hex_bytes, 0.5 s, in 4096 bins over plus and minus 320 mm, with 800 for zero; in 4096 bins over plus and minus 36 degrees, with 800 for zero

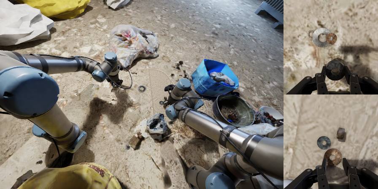R 302 815 361, 0 100 0, 94 0 33, 44. L -145 798 517, 0 100 0, 96 0 -29, 49. Camera 850, 9 87 48, 99 -10 0

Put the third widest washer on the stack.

8027F282A8028016DB7B88008008008008008008B5
